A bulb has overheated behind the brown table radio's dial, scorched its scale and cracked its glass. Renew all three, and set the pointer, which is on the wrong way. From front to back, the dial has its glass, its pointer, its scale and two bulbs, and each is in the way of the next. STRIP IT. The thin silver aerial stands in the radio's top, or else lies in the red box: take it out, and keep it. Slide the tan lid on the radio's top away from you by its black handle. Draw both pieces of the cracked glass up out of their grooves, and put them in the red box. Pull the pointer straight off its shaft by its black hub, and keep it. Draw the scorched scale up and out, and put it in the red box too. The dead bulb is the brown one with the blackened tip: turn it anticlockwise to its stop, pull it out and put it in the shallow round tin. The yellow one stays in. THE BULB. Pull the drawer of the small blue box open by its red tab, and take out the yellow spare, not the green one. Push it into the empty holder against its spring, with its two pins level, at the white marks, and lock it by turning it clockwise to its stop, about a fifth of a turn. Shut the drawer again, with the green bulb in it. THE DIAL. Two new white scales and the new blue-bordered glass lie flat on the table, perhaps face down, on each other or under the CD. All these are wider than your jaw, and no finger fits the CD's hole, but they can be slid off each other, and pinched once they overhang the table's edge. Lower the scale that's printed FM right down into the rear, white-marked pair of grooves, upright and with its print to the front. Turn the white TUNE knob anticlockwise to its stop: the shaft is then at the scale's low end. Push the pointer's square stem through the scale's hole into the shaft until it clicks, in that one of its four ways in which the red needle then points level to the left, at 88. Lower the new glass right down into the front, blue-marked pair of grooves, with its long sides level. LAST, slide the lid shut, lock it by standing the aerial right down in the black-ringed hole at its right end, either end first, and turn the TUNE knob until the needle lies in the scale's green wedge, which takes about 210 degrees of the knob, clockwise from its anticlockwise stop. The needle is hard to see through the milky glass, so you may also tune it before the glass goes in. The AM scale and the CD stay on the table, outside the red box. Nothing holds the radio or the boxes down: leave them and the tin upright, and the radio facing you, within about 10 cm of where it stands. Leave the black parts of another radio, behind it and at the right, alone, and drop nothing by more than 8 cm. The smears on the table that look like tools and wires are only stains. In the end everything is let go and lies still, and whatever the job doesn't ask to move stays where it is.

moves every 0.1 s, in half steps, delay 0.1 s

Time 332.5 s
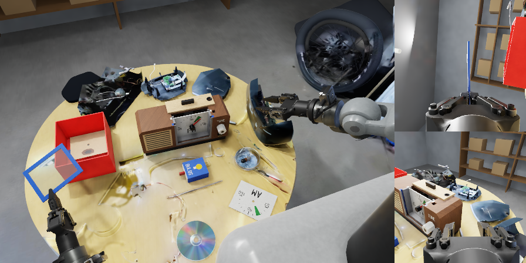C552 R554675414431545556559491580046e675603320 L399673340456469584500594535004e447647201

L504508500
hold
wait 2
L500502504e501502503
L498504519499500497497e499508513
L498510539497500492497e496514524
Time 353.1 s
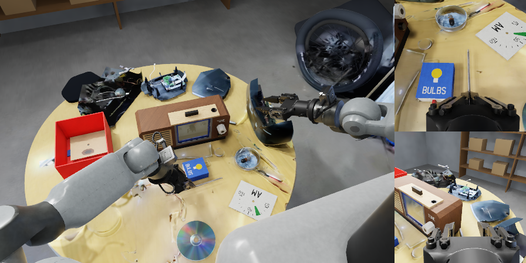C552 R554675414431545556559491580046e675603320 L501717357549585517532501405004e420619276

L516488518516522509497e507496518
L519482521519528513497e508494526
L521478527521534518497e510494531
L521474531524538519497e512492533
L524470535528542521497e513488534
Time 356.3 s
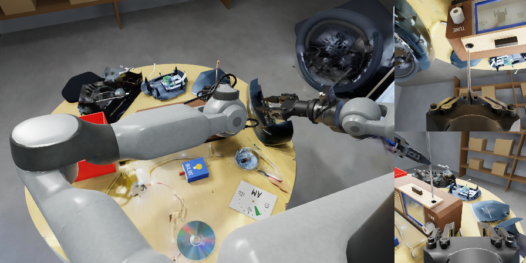C552 R554675414431545556559491580046e675603320 L518656415502553585400501502004e439600311

hold
hold
hold
L498504499496500500497
L499510497489498500497
L499512502492498499497
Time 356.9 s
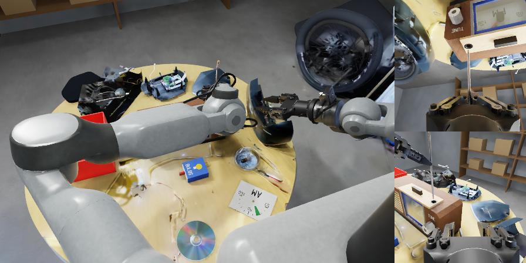C552 R554675414431545556559491580046e675603320 L517658415501556583400500501004e439600311

L503510503
L502514501
L503516499
L503514499
L503514499
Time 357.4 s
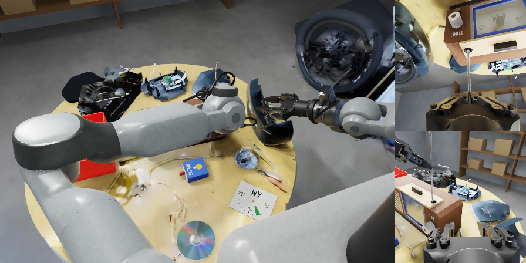C552 R554675414431545556559491580046e675603320 L517660415501557582400501501004e440601311

L503514499
L503514499
L503512499
L503508499
L503506499
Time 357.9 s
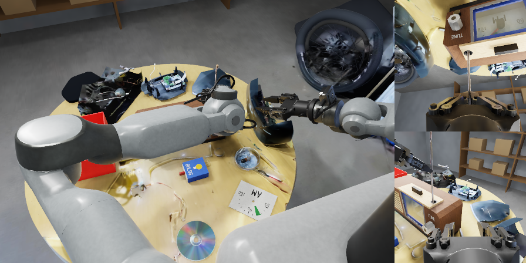C552 R554675414431545556559491580046e675603320 L517662415501557582400501501004e440602311

L503506499
L503504499
hold
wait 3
L501514498
L501528498
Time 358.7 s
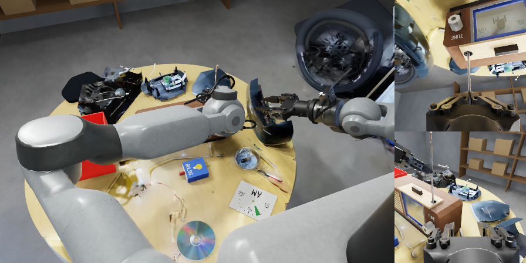C552 R554675414431545556559491580046e675603320 L517663415501557582400501501004e440603312

L501538498
L500536500
L498532499
L498528499
L498522499
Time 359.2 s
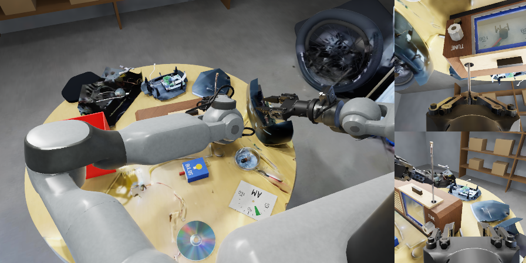C552 R554675414431545556559491580046e675603320 L518671415501557582400501501004e441606312

L500512500
L498510499
L500510500
L498512499
L500512500
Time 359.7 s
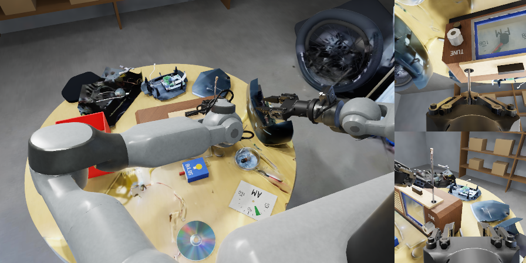C552 R554675414431545556559491580046e675603320 L518673415501557582400501501004e442607312

L500512500
L500512500
L498508499
L497504501500500500531
L497502501500500500531
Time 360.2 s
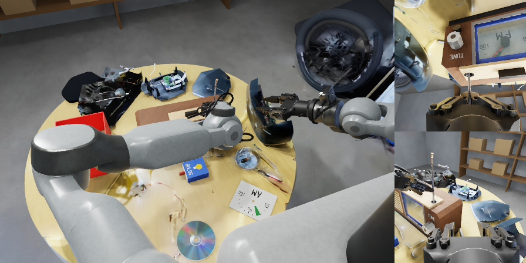C552 R554675414431545556559491580046e675603320 L518676415502557582400501501009e442608312

L497500501500500500524
L497500501500500500507
hold
hold
hold
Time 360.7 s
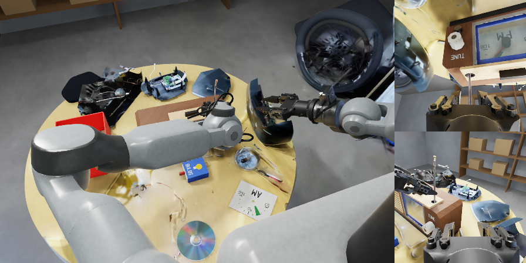C552 R554675414431545556559491580046e675603320 L518676415502557582400501502033e442608312

hold
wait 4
L495494491499498497500e492496494
L488484473494496493500e478490481
L488478468493496490500e473488477
L496480485498500495500e484492486
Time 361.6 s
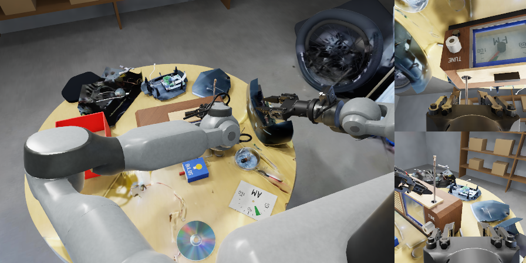C552 R554675414431545556559491580046e675603320 L515674411502560580400505499033e440608310

L502492496
L503496499
L503496499
L503496499
L502496501
L502496501
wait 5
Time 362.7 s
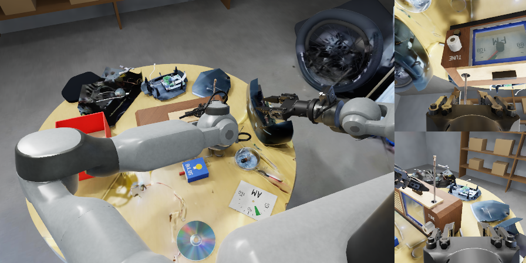C552 R554675414431545556559491580046e675603320 L515673411503560580400505500033e436607307

L487500499497496497500e494502493
L451498496493486490500e477506477
L401498491490474483500e456510450
L358498479484462476500e439514425
L324492464482452470500e430516401
L305482447484448467500e426512380
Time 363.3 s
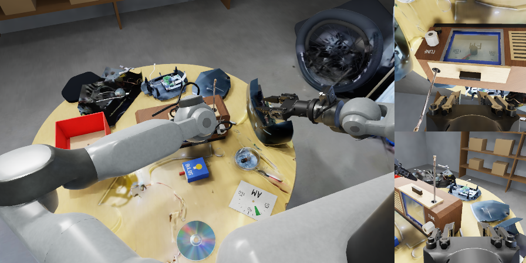C552 R554675414431545556559491580046e675603320 L488672406494569572406521472033e427608292

L296474428486446463500e430506362
L295462410487446464500e439498351
L302450398492450468500e452488346
L321440391498454471500e467480348
L346436389498458475500e480474358
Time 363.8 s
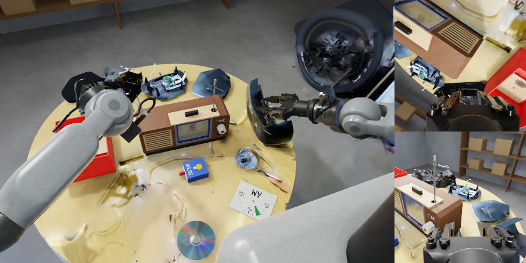C552 R554675414431545556559491580046e675603320 L437662383486579560439541432033e413607258

L371434395500464480500e491470376
L402438411502472486500e499470397
L430452430501480492500e503476423
L464472458502490496500e505486454
L488492482e502494481
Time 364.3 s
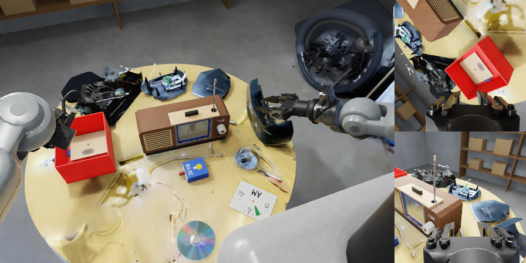C552 R554675414431545556559491580046e675603321 L414648363482580557461548421033e411601235

L500502496
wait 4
R496504498e499502502
R491512492496502500500e497502507
R480524480490500498500e492504514
R469534467487498499500e489506519
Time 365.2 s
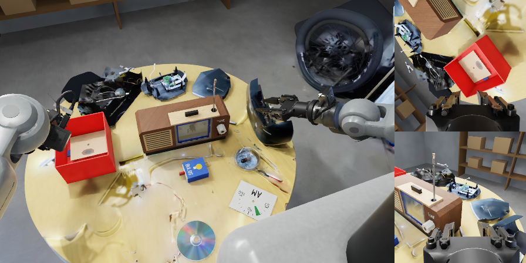C552 R553679412432548555560494580046e674603322 L413648362482580557461548421033e411601233

R463540460486498498500e484506526
R461550450481498494500e482502531
R461552444480496491500e478498536
R464554438481494489500e475492542
R474556436482494486500e473486543
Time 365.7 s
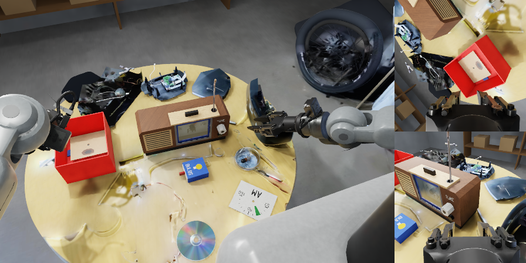C552 R547692399435561545559503581046e670603329 L413648362482580557461548421033e411601233

R484556436484492482500e473480543
R499554438483492479500e471474542
R513552445486494476500e472468538
R525544454489494475500e474466534
R534538458491494476500e476464529
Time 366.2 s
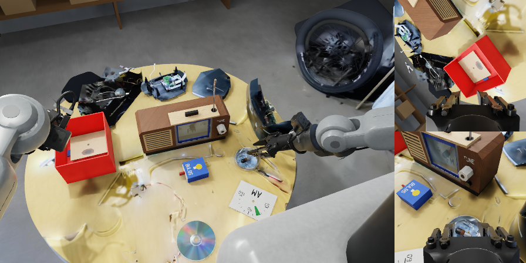C552 R549708384447578532556504582046e664597337 L413648362482580557461548421033e411601233

R539530471494496480500e481464524
R539524476495498482500e483468519
R532516486496500485500e487476514
R517508492498498490500e492486509
R505502498e495494507
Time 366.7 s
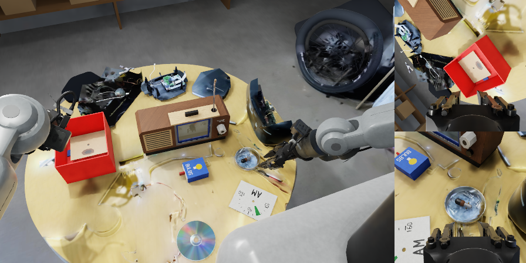C552 R558713379458587528556500583046e661591342 L413648362482580557461548421033e411601233

hold
hold
hold
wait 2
R498510499
R498522499
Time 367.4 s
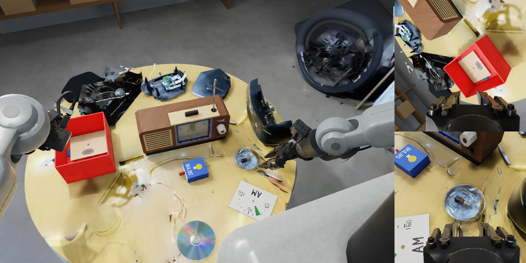C552 R558714379458587528555500583046e660590343 L414648362482580557461548421033e411601233

R503532497
R504536495
R500530500
R496524505
R486514511
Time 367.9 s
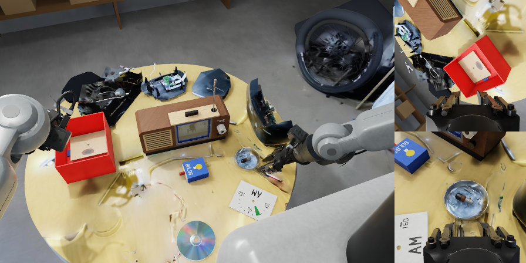C552 R557720379458587527555500583046e656592346 L414648362482580557461548421033e411601233

R481506513
R478500516
R479500517
R479500517
R479502517
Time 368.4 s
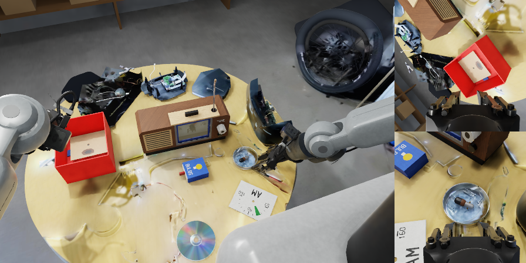C552 R553721382458587527555500583046e652593350 L414648362482580557461548421033e411601233

R480502515
R480500515
R483500514
R485500513
R489502510
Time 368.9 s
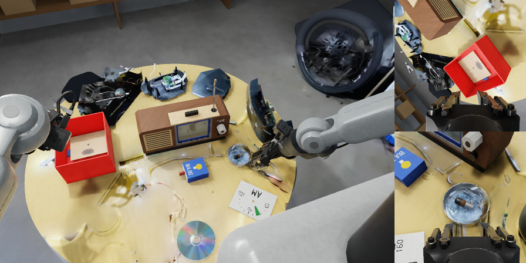C552 R548721385458587527555500584046e648593353 L414648362482580557461548421034e411601233

R489502510
R495502507
R498500504
R505498498
R511494494
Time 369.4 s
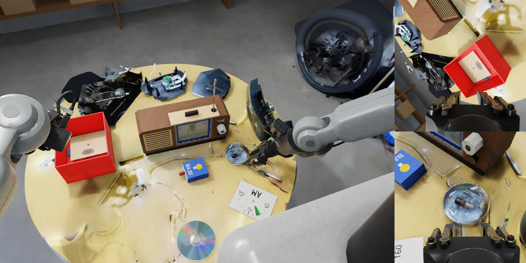C552 R547721386458587527555500584046e647593353 L414648362482580557461548421033e411601233

R512480497
R511470500
R505460504
R503456503
R502470505
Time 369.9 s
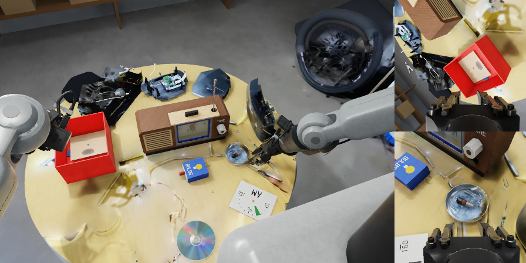C552 R549714384459587527555500584046e650591351 L414648362482580557461548421034e411601233

R501484507
R502496505
R501498503
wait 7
R500498496e510506493
R500488485500496504500e531520474
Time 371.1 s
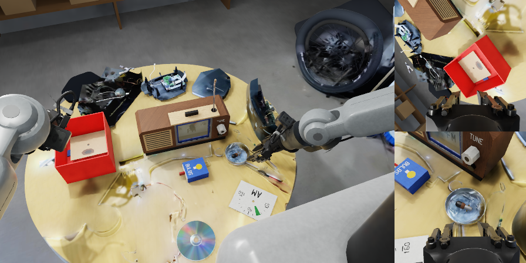C552 R548712385459587527555500583046e654591347 L414648362482580557461548421033e411601233

R509478474502492510500e561534446
R534468473505492509500e583538416
R564462484507494503500e592530396
R590458498512498497500e587514386
R610462509516500489500e573498388
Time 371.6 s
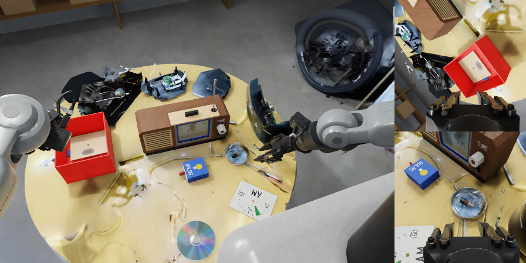C552 R558703381454583530548495588046e668596332 L414648362482580557461548421033e411601233

R603470508513500486500e554488406
R574480506508502491500e532488438
R532492501e515494472
R510502498
hold
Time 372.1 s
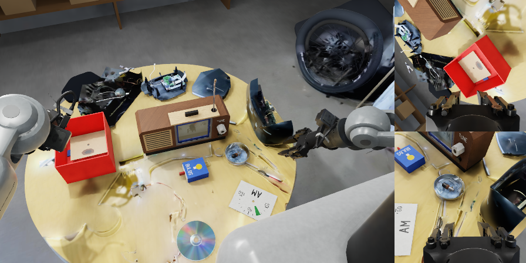C552 R572699382459584536547486587046e677595317 L414648362482580557461548421034e411601233

hold
hold
hold
hold
hold
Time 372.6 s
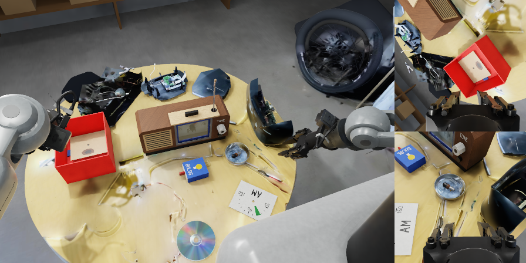C552 R572699382459584536547486587046e677595317 L414648362482580557461548421034e411601233

hold
hold
hold
hold
hold
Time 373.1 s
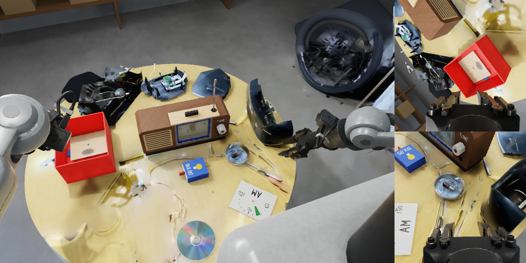C552 R572699382459584536547486587046e677595317 L414648362482580557461548421034e411601233

hold
hold
hold
hold
hold
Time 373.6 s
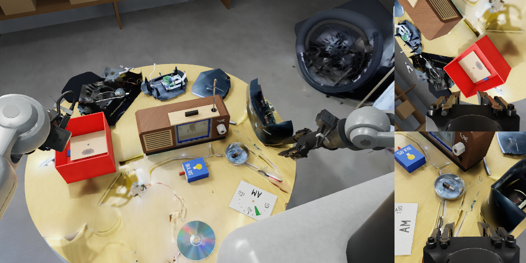C552 R572699382459584536547486587046e677595317 L414648362482580557461548421034e411601233

done
